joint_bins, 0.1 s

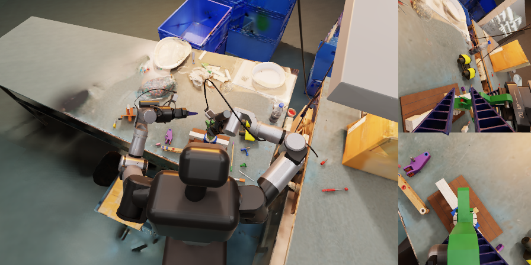R joints -92 -63 71 -111 -83 62 -61, 435 -57 166, 35 36 -86, 71 -70 -1, 14. L joints -42 29 3 -93 78 74 75, 507 43 219, 42 -83 -37, -36 -53 77, 28. Camera -172 -22 1221, 49 3 -87, 8 -100 1

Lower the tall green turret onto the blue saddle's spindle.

128 128 128 128 128 128 128 78 133 133 131 123 127 130 127 71
